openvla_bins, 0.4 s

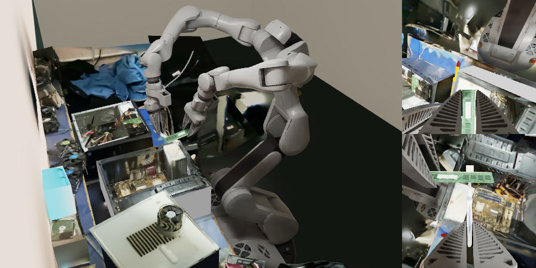R -186 -10 1929, 9 91 40, -76 32 -57, 11. L -61 -11 1891, -31 60 74, 57 74 -36, 29. Camera 1343, 0 -83 -56

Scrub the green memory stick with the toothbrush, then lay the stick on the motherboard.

154 112 144 128 128 128 9 128 128 128 128 128 128 39
